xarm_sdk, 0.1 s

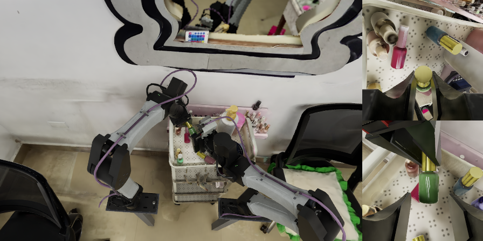R 254 -13 258, 77 57 -28, 60 -80 4, 51. L 301 25 272, 38 -34 -86, 32 -82 47, 20. Camera -158 41 1016, 53 1 -85, 6 -100 2
right.set_servo_cartesian([254.0, -12.5, 258.1, 172.0, -73.8, 44.9])
right.set_gripper_position(502)
left.set_servo_cartesian([300.6, 24.7, 272.2, 151.4, -11.8, 27.4])
left.set_gripper_position(193)

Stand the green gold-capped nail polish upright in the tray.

right.set_servo_cartesian([233.1, -30.7, 266.5, 177.2, -69.9, 41.0])
right.set_gripper_position(507)
left.set_gripper_position(70)
